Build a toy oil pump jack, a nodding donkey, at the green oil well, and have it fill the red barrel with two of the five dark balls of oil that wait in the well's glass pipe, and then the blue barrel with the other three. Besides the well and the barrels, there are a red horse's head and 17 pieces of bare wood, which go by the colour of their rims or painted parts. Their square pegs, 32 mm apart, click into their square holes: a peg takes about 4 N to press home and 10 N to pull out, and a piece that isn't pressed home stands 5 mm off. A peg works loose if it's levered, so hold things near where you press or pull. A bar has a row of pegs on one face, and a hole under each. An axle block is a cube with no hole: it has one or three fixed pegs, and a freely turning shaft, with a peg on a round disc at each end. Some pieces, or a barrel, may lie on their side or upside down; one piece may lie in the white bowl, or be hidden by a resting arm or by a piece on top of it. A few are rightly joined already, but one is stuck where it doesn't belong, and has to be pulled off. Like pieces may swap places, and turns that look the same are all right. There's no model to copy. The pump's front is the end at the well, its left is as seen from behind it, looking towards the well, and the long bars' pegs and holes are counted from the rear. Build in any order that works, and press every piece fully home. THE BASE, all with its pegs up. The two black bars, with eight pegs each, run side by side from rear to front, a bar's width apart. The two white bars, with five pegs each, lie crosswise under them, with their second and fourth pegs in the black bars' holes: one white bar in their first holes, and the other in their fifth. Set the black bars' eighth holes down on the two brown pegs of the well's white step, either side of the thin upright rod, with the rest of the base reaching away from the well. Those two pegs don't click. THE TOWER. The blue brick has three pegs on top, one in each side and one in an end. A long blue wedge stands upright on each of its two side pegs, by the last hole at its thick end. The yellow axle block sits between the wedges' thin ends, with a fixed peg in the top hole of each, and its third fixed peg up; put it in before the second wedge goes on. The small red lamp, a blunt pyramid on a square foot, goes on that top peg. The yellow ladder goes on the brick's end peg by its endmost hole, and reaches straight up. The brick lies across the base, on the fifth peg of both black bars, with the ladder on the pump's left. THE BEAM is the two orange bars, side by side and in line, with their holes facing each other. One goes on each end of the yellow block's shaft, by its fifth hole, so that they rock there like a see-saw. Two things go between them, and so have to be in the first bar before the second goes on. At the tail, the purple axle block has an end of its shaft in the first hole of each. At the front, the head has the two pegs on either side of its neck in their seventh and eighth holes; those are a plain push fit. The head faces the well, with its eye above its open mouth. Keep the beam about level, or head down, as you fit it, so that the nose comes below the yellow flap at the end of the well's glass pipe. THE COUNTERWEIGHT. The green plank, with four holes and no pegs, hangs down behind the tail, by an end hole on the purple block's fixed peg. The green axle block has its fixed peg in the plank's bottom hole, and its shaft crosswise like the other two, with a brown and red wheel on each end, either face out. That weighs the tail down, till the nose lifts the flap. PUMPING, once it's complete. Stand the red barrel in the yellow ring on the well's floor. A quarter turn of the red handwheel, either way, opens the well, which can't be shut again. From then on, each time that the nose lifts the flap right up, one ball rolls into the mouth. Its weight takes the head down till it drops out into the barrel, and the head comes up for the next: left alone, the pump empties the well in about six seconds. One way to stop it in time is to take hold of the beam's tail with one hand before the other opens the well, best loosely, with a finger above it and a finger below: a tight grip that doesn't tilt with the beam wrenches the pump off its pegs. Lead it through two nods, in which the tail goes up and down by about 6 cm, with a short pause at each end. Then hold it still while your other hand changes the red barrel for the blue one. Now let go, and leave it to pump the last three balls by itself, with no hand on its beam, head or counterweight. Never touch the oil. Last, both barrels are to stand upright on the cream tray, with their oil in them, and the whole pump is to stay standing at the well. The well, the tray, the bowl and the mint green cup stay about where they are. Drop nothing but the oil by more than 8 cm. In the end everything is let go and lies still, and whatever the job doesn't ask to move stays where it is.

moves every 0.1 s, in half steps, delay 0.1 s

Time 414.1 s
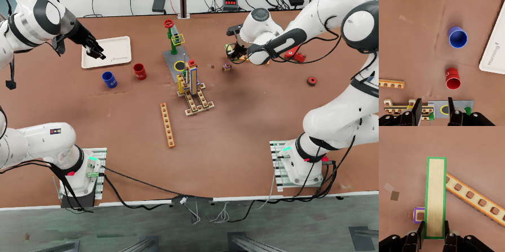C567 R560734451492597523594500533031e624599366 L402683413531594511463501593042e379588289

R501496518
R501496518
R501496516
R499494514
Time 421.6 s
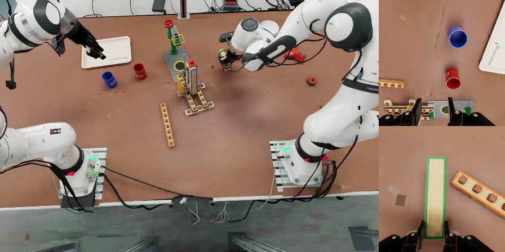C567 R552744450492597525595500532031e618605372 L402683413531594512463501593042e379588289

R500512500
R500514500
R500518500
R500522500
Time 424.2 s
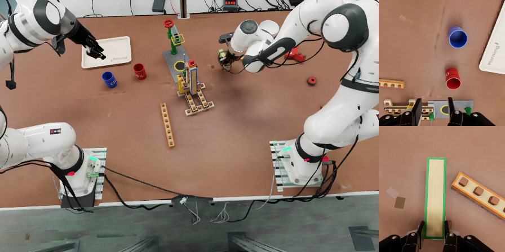C567 R551745451492596527595499532031e616606373 L402683413531594512463501593042e379588289

R504498494
R506498496
R504498498
hold
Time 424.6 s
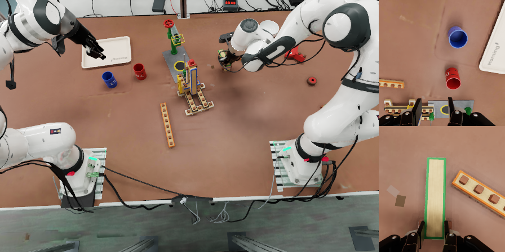C567 R551745450492597525595500532031e617606373 L402683413531594511463501593042e379588289

hold
hold
R500490498 L514498501500502496500
R502484500 L526496500500504492500
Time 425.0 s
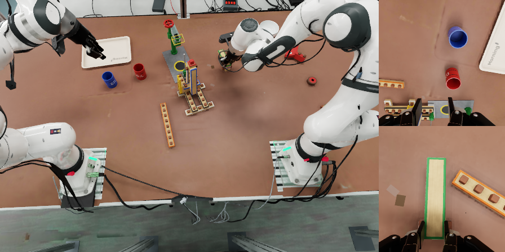C567 R551745450492597524595500532031e618606373 L402683413531594511463501593042e379588289

R502464500 L556490501501510482500
R504446500 L580486503500514474500
R506446500 L570490504499514478500
R508432496502506502490 L576490508499514476507
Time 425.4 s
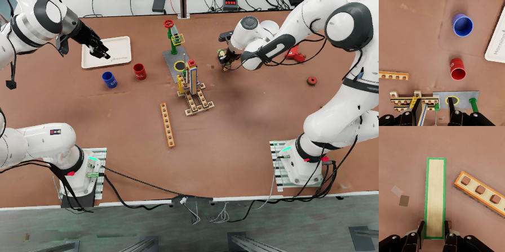C567 R550742450491597523595501533031e618605372 L409681412539592510467503594042e378587290

R506426492502510506490 L582488511500516474507
R509426486502510506490 L584488509500516474506
R509418481501516510490 L590488509500516472500
R508412472501520514490 L594486509500516470500
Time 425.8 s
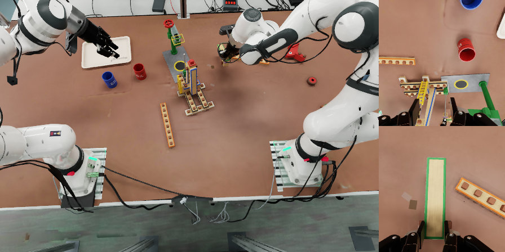C567 R548733451487597523596506528031e620601368 L421679412551586507475507597049e376587294

R508416472503522514490 L588488509500516470500
R508412470503524516490 L590488509502516470506
R506408470503526520490 L591488511502516468506
R506412474503526520490 L586488509502514472506
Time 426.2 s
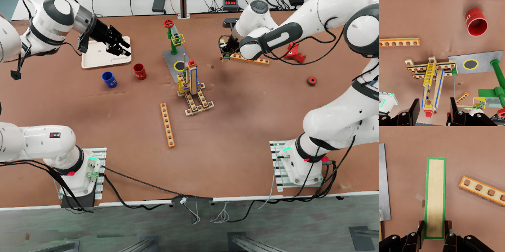C567 R546722448480596522597516517031e622596360 L434677413564577503485509598052e375586299

R507410478503526520490 L590488509502514470500
R509410481503528520490 L592486509502514470500
R509416482503526518490 L588488509504512470500
R511414483503528516490 L589488511504512470500
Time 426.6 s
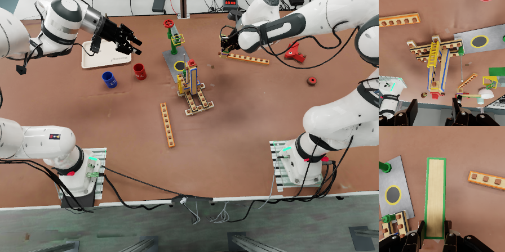C567 R543710444469593521595531504031e622591349 L448674413575566499494509599055e374586306

R511410481501530516490 L594490509504512470500
R513414483499528516490 L588490509504512472500
R513410483497528516490 L592490509504512470500
R511406483497528518490 L596490510504512470500
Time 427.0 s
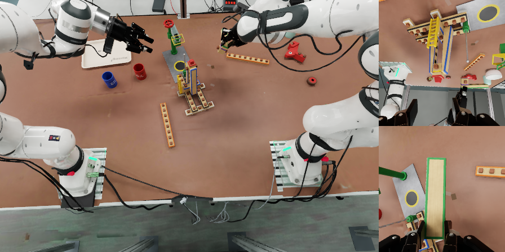C567 R540698442461589523590542491031e619588337 L461672414585553495501507600055e375586313

R511412485497526516490 L590492509504510472500
R509406484495528518490 L594494507504510470500
R505402482493528520490 L598492508504510468500
R505406484493528520490 L592492507504510470500
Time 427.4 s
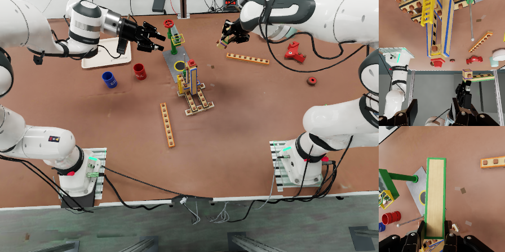C567 R538687439454586523583551478031e616586326 L474669415592539491508504600055e376588321

R501400484491530521490 L594492507506510470500
R499396484489530523490 L596492510506510468500
R501400486489530523490 L592492509504508470500
R499396484487530525490 L594494507504508470500
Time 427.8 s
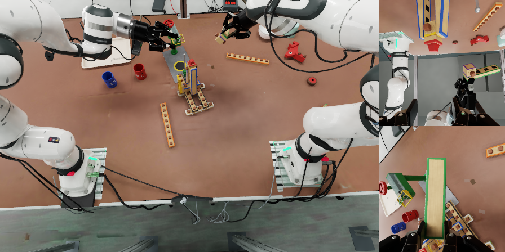C567 R536676436447581523574558466031e615586317 L487666415596524487513498599055e378591331

R497394482484532529490 L596492508504506470500e532536568
R501410484487528523490 L580494507503506476500e531530554
R499418482482530527490 L566500506503504482500
R497426480478532531490 L554500505503502486500
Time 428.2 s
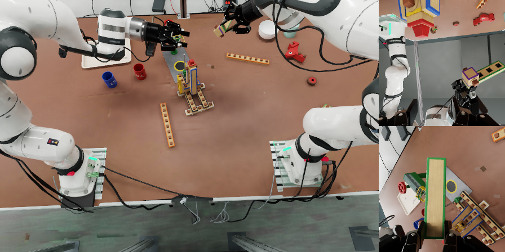C567 R533664433439576524561564454031e615587310 L499665416598509484516494598055e381595339

R495442476474534535490 L534500504501502490500
R498458474472534534490 L520502503
R500474472470532534490 L512504501
R500482470468532534490 L508504500
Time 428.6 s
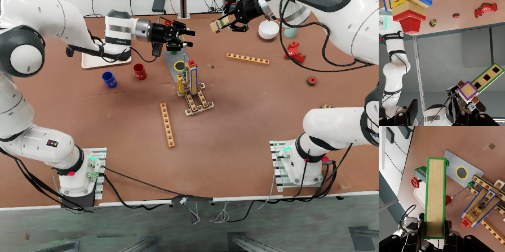C567 R529656430429567523543566438031e616587306 L503664416598504483517492598055e383597343

R502484468466532534490 L508504498
R502482468464530536490 L508504496
R502482468464528536490 L506504496
R502482468462528536490 L506504498
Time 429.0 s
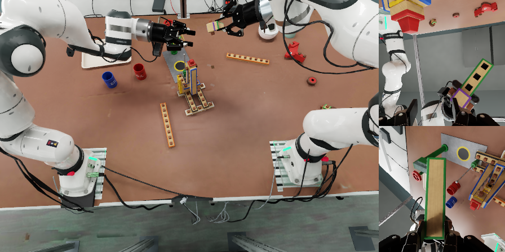C567 R525656426420556521522561424031e618587305 L504664416598504483518492598055e383597344

R502482468462526534490 L504504500
R500482468460524534490 L502504502
R500482468458522534490
R500484468458520534490
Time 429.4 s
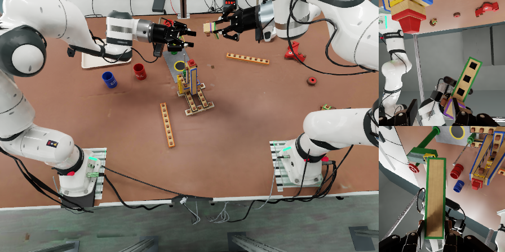C567 R521654422413544520504547412031e619587304 L504664416598504483518492598055e384597344

R502484470458518532490
R506486472462516528490
R507488476467514524490
R509488479471512520490
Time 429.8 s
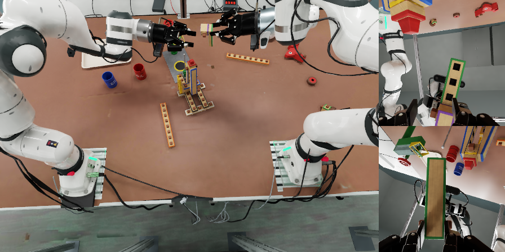C567 R518653418407533518492530405031e620587303 L504665416598504483517492598055e384598344

R509490481471510518490
R509490481471510518490
R511492487477508513490
R513494489479508511490
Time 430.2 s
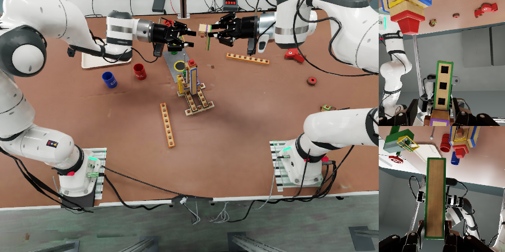C567 R516652415405526517487518402031e621587303 L504665416598504483517492598055e384598344

R513494491481506509490
R514494493484506507490
R514496495488506505490
R516496497490504503490
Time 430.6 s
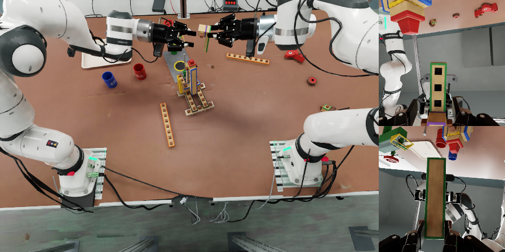C567 R516652414404523517486512402031e621587303 L504665416598504483517492598055e384598344

R516498497492504502490
R516498497492504502490
R516498497492504502490
R514498497494504500490
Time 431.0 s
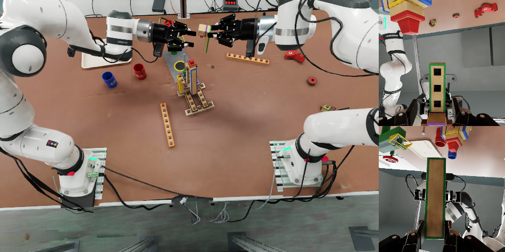C567 R516652414404522517485510402031e622587303 L504665416598504483517492598055e384598344

R512498497
R508498496
R506500496
R504500498
